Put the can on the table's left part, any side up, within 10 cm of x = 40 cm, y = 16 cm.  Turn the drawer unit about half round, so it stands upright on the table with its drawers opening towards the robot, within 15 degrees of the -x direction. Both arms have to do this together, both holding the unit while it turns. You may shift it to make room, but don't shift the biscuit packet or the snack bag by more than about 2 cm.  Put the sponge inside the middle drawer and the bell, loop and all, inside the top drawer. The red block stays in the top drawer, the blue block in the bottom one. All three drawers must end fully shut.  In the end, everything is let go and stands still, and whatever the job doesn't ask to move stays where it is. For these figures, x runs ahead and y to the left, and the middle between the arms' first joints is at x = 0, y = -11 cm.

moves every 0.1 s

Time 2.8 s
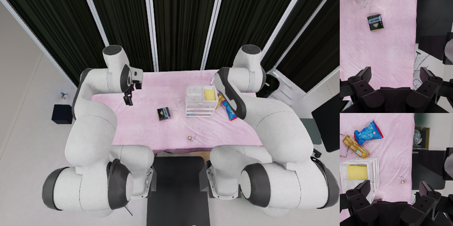C563 R574712382501600496499496400085e571626266 L446710382502600499501499400085e447627264

L499501501500499501500e501499502
L496504503499498503500e503496507
L491508508497495507500e507492516
L487513513496493510500e510488527
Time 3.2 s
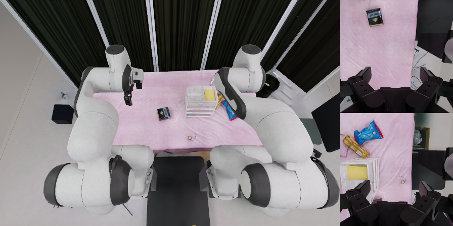C563 R574712382501600496499496400085e571626266 L443712383495600496506496400085e448625268

L485516518496492512500e512486536
L484519519496491514500e512487540
L483523521496490515500e511487547
L485528525496490516500e509489555
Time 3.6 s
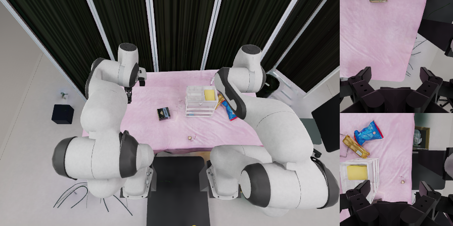C563 R574712382501600496499496400085e571626266 L437721391477597488521493402085e452621285

L488534528497491516500e506492562
L492539529497492515500e502496565
L497544529499493513500e496501567
L502549529500494510500e491507568
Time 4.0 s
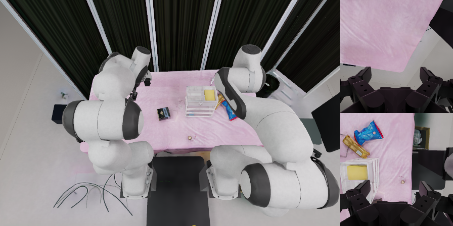C563 R574712382501600496499496400085e571626266 L434738402460590481533494406085e451620311

L509554529502495507500e486512567
L517556528503495504500e481518565
L524556527505495501500e475523561
L532556525507494497500e467528557
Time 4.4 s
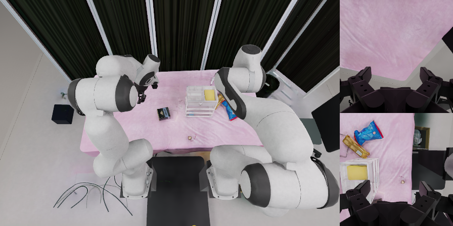C563 R574712382501600496499496400085e571626266 L442761412458589482540500408085e442627335

L540556523507493493500e465533554
L543547520507492491500e466535545
L544536522508491489500e466535536
L545529521508490488500e465536530
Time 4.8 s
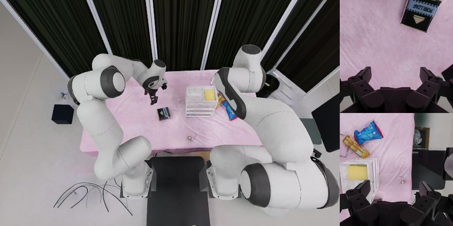C563 R574712382501600496499496400085e571626266 L460779421473596488552504414085e428641353

L545523520508489487500e466536525
L540515520508489487500e469534520
L535508520507489488500e473531514
L529503517505490489500e477527510
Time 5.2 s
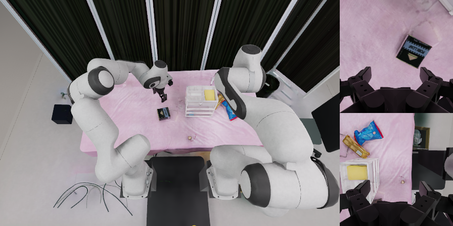C563 R574712382501600496499496400085e571626266 L476785429492600496565502424085e417653360

L524501516504492491500e482523508
L516499512503494494500e487517505
L509499506502496497500e492510502
L503499502e496504501
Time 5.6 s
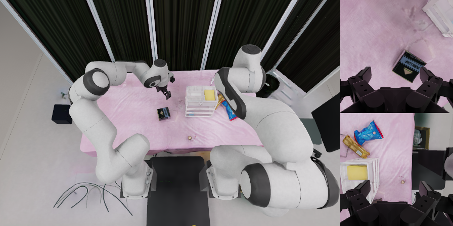C563 R574712382501600496499496400085e571626266 L482785433500600499571499429085e412660362

hold
hold
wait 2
R500504507500496500500 L505511500500497500500
R499507515500492500500 L509523500500494500500
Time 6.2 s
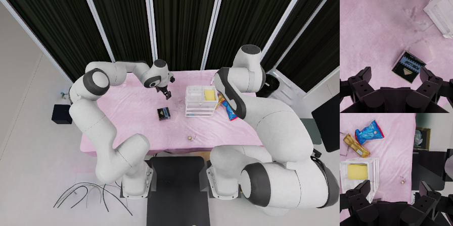C563 R574713383501600497503497400085e571625267 L482787433500600499573499432085e412661363

R499511522500489500460 L514535501500493499460
R499511524500488501460 L515536502500492499460
R500510523500488501460 L513534503501492500462
R500506516500492500460 L509523503501495501471
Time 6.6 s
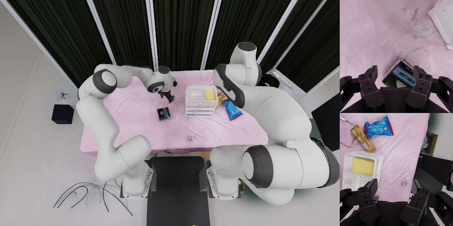C563 R573717391501600497518497402061e573622277 L487800433501600499580499439064e416669369

R500508518500491500460 L509524503501496500480
R499509521501487501466 L508528503500494500490
R499512524500487501476 L509535502500494500500
R500513527500486500486 L508538501500497500500
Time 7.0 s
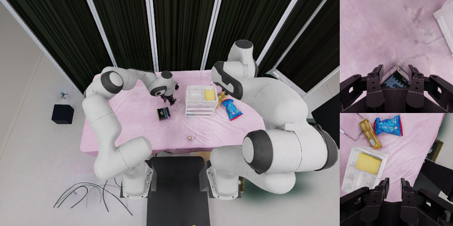C563 R573722400501600498536497407019e574620288 L491813433500600498584499446044e420678374

R499513528500483500495 L504534504
R499509521501488501500 L500524503
R500511521500488501500 L497521497
R499511524501483501500 L495520493
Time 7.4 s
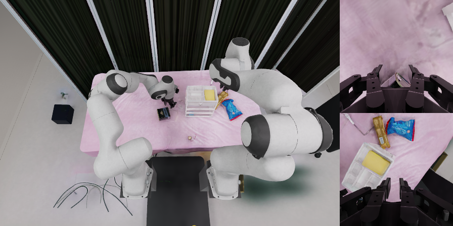C563 R572726409501600499556498417017e574619299 L491823432500600499584499446044e422685376

R498515530500481501500 L490515482501505500500
R498517530500481501500 L488507473501510499500
R498514526501481501500 L485497469500516499500
R498512524501481501500 L483495470500519500500
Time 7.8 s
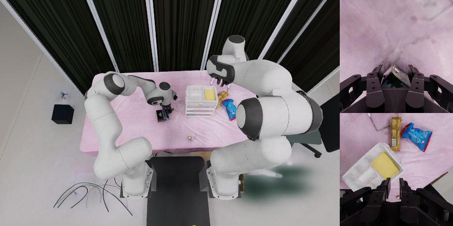C563 R571732420501600500577499436017e573619312 L486826421500600499573499432044e418683375

R499514523501481501500 L482498471500519500500
R499513523501481502500 L482499471500519500500
R498513521501481502500 L478498473500519500500
R498512519501481501500 L476497475500519500500
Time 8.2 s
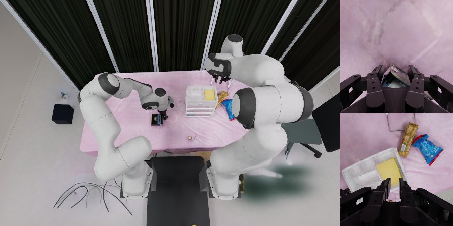C563 R570737428499600501592501461017e572621321 L479825410500600499551499414044e413678371

R498512519501482501500 L473498477500518500500
R498512518501482501500 L471498478500517500500
R499511516501481501500 L468498483500512500500
R499511514502481501500 L466497486500507499500
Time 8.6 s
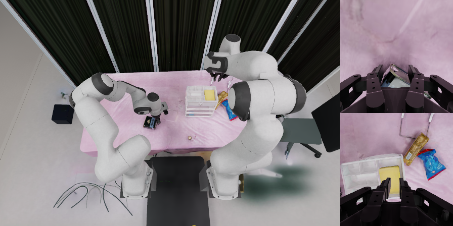C563 R569742435498600502599502488017e570624329 L468824401500600499532499405044e408673367

R498511512502481501500 L469492490
R498511511501481501500 L474487492500500500500
R498508509501484501500 L490475497501498500500
R499506508501487502500 L505467501501496500500
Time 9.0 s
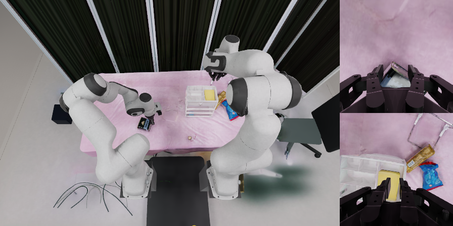C563 R568745439496600503599504514017e570626333 L460818399501600500532500405044e404666361

R500506506501488501500 L512463502501496499500
R500505504501493501500 L506478500
R499505504501493501500 L506480500501496499482
R499504503501490501500 L511476501501493498482
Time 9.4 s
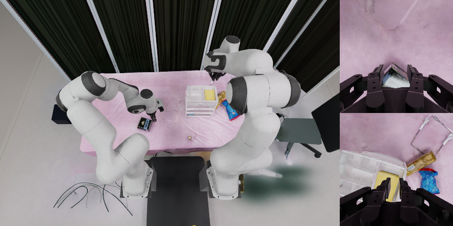C563 R568747440494600504596504527017e570626335 L464807400502600501538500408037e407657357

R499506503501489501500 L516465503502491499484
R499505503501492501500 L510473501501494500494
R499505502501492501500 L510477500501494499500
R499504502501490501500 L512475501501492498500
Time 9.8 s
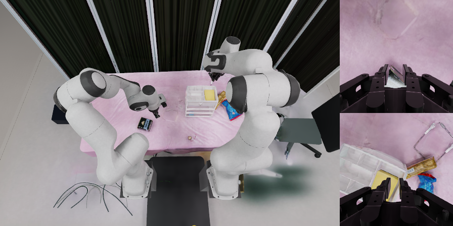C563 R568749441493600504591505540017e571627336 L470796401504600504548502412026e411648352

R499505503501489501500 L515466503503491498500
R499505503500492500500 L511474501502494500500
R499504503501492500500 L512477501502493499500
R499504502501490501500 L513475502501491497500
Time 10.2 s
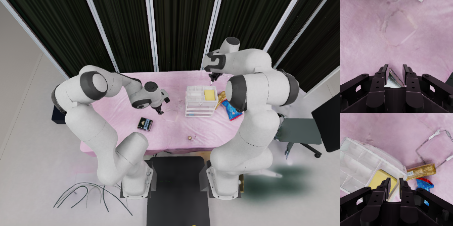C563 R568750441492600504585505553017e571628338 L475785402505600508557504418026e415640346

R499506501501489501500 L516466503503491498500
R500505501501492501500 L511476500502494499500
R498505502501491501500 L514479501502493499500
R499505502501488501500 L518478503501490497500
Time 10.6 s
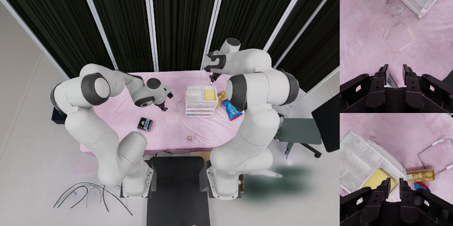C563 R567752442491599504576505565017e571628339 L481775403507599512566504425026e421633339

R500506502501488501500 L521473505503489498500
R499506503501488501500 L524475503503489499500
R498506503501486501500 L528479503503488498500
R498506503501488501500 L524482504503489497500
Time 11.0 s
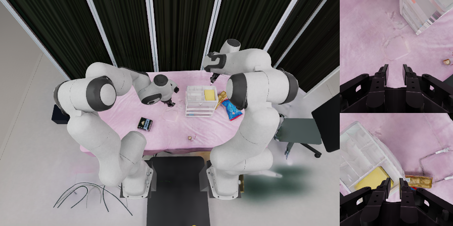C563 R567754442489599503562504578017e572629341 L492765405507598517578506437026e428628334

R499506503501488502500 L525486506504489498500
R499506503501487502500 L529488505503487497500
R499505502501489501500 L530490505503489498500
R499506502501489501500 L530494507503489498500
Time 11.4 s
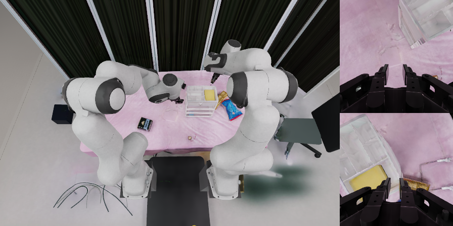C563 R567756443487599503547504588017e573630343 L503760407507597523587505452026e437626334

R498505502501487501500 L529498508503487498500
R499506503501488501500 L532499507504488497500
R500506503501488501500 L533500507504488498500
R499505502501487501500 L533502508504487498500
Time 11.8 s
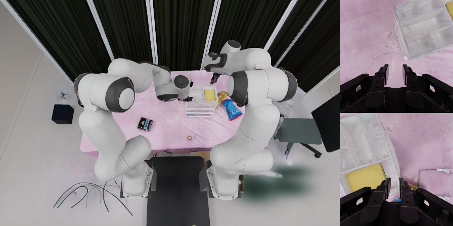C563 R566758443486599502530502595017e574632344 L516760409505596529595504469026e444628338

R499505502501488501500 L534503509503488498500
R499506502501489501500 L533502508504489498500
R499505502501490501500 L527502507503490498500
R499504501501491501500 L523501506503491498500
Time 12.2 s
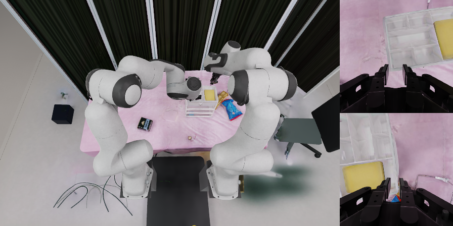C563 R566760444484599501514501599017e575633346 L529761412503594534599502484026e449632345

R499503501500493501500 L519501506502493498500
R499503501500495501500 L514501505502495499500
R499503502500496501500 L511501503501496499500
R500502501500496500500 L510501503501496499500
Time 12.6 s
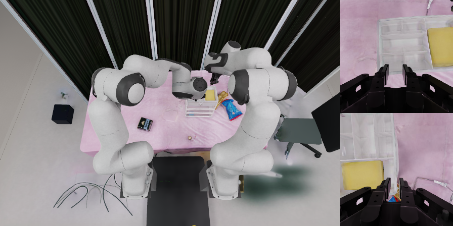C563 R566761444484599500507501600017e576633347 L534761413502593536600501492026e452634348

R500502501500497500500 L509500503501497499500
R499502501500497500500 L508501503501497500500
R500502501500497501500 L508500502501497500500
R500502501500497501500 L508500503501497499500
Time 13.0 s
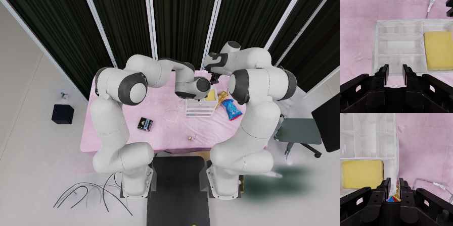C563 R566761444484599500503501600017e576634347 L537761414501593537600500496026e453635349

L507501502
L503501502
L502501501
hold
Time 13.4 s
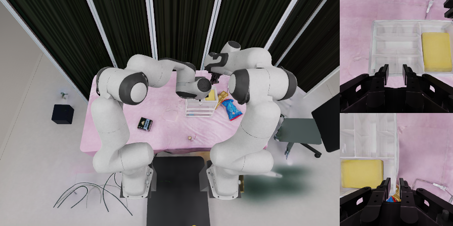C563 R566762444483599500502501600017e576634348 L538762414502593537600499497026e454636350

hold
hold
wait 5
R503505500 L501506502
R505510500 L501512504
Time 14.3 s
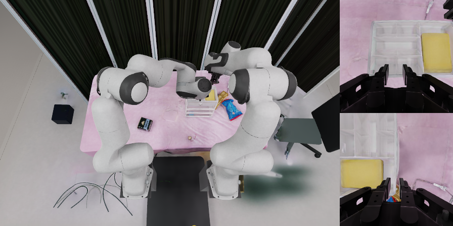C563 R567763444483599499502501600017e576634348 L539763415501593537600499497026e454637351

R504517500500499500500 L502519506
R501519501 L502518507500499500500
R498515501 L502513506
R499511501 L502509504
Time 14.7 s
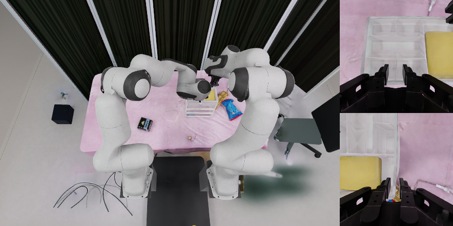C563 R567770444483598499501501600017e577637352 L539770417501593537600499498026e455641356

R499509500 L501507503
R499509501 L500507503
R499506501 L500504502
R499504501 L500503502
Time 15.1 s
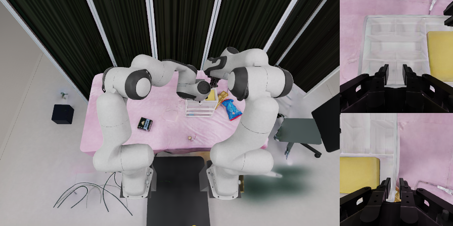C563 R566773444483598499501501600017e577639354 L539772418501593537600500498026e456643358

R499504500 L500503502
R499508500 L500505503
R500506500 L501503502
R500503501
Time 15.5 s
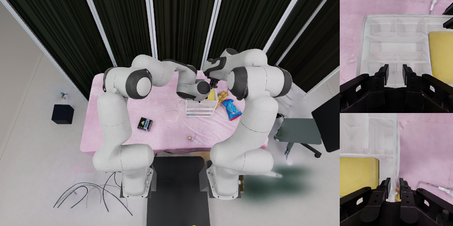C563 R566775444482598499501501600017e578640355 L539774419501593537600500498026e456644359

R500501501
L499499500
L499500500
R500501500501500499483 L499500500500500500474
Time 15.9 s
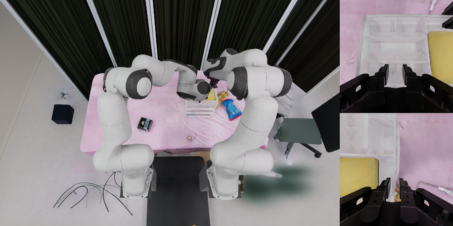C563 R566775444483598499501501600015e578640355 L539774419501593537600500498025e456644359

R500500500501500499483 L500500500500500500474
R500500499500500499487e504500499 L500500500500500500476
R500500500500500499493e505500499 L500500500500500500486
R500500500500501500493 L500500500500500500495
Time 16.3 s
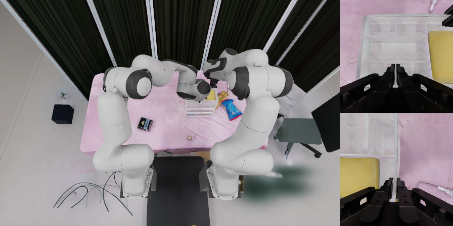C563 R566775444483599499500501600007e579640355 L539774419501593537600500498004e456644359

R500500500500501500493
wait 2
R500498500 L499497500
R499496500 L498495501500501500497
R496494499500505499493 L492494504500505500497
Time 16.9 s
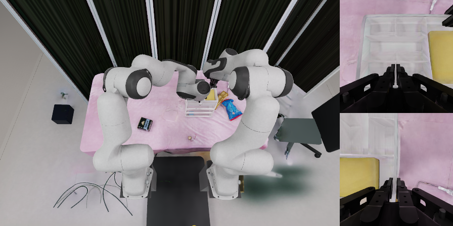C563 R566775444483599499502501600007e578639355 L539773419501593537600500497004e455644359

R493493497500509499493 L486493506500508500497
R488495495500514498493 L477494509500514499497
R485497493500518497493 L472497512500518499497
R484498492500519496493 L471497514500520499497
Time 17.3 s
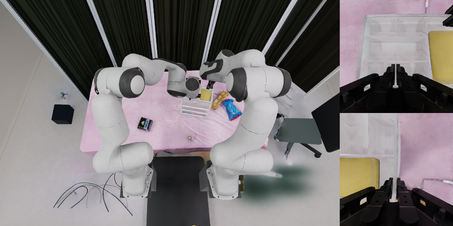C563 R561774442486599502524502597007e575637352 L529773424509593536597500475004e448643358

R485498492500519496493 L474497514500519499497
R487498490500519496493 L478497513500519500497
R488498490500519496493 L480497513500519499497
R487499490499519497493 L481497514499519499497
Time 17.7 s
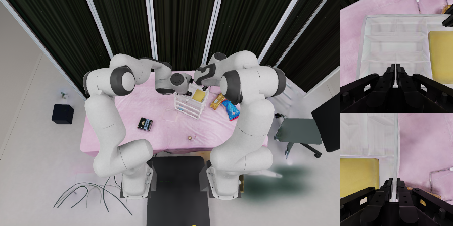C563 R554774438491600504550501586007e569635350 L519772429519593532586500449004e437644359

R487499489498519497493 L482497514499520499497
R488498489498519497493 L485497514500520499497
R488498489499519496493 L486497514500519499497
R487498489499519497493 L488496513500519499497
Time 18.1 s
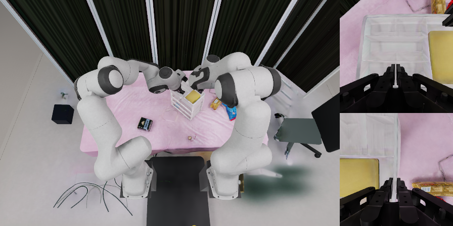C563 R548774433496600503573501569007e563634347 L511773435527593526568500427004e425650361

R487498489499519497493 L489496514499519500497
R487498488498519498493 L491496513500519500497
R487498488498519498493 L492496513500520500497
R486498488498519498493 L494497512499520499497
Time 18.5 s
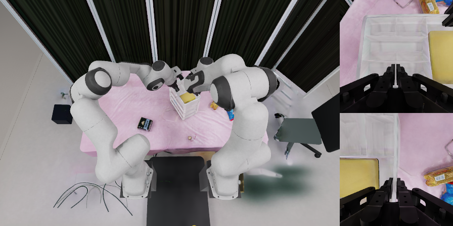C563 R542774428499600500589501545007e559633345 L507773440533593517545501411004e413659362

R485497489498519498493 L494497513499519499497
R485497489498519499493 L496497512499519499497
R485497489499519499493 L498496511500519500497
R485497489500519500493 L499496510499520500497
